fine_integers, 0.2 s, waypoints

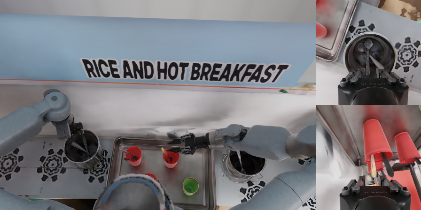R 373 -64 153, -1 89 -45, -98 8 17, 31. L 384 332 191, 2 1 -100, -34 94 0, 31. Camera -30 -46 1232, 49 3 -87, 4 -100 -1
37318,-6424,15322,-14238,17136,10642,3119,38384,33244,19088,-5359,30713,115,3057

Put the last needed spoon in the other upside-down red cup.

37222,-9261,18244,-14240,17190,10581,3132,39289,33342,15714,-4946,29880,299,3064
